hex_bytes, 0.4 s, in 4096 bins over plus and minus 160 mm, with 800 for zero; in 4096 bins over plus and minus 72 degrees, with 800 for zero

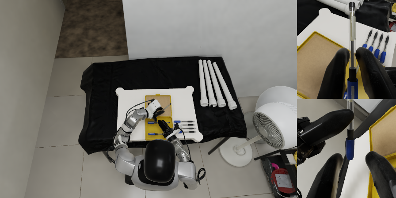R 96 990 389, -50 1 86, 49 83 27, 28. L 99 956 447, 79 48 39, 47 -6 -88, 7. Camera 1155, 2 88 48, 100 -2 0

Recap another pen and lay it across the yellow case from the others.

80F7DC8FF800800800964800800800800800800FFF
